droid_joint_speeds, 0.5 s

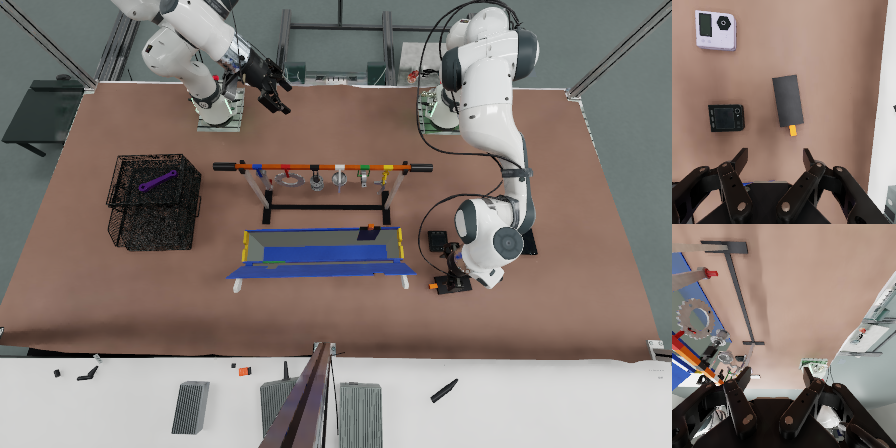R joints 63 -36 -10 -150 25 142 124, 255 -119 380, 1 59 -81, -100 -1 -1, 85. L joints -33 48 33 -79 -30 120 -84, 726 396 124, 3 -2 -100, 100 -4 3, 87. Camera 868 27 1050, -31 0 -95, -1 100 0

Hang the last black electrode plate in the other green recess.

[0.00, 0.00, 0.00, 0.00, 0.00, 0.00, 0.00, 0.04, 0.13, 0.12, -0.08, 0.14, -0.02, -0.01, -0.12, 0.00]
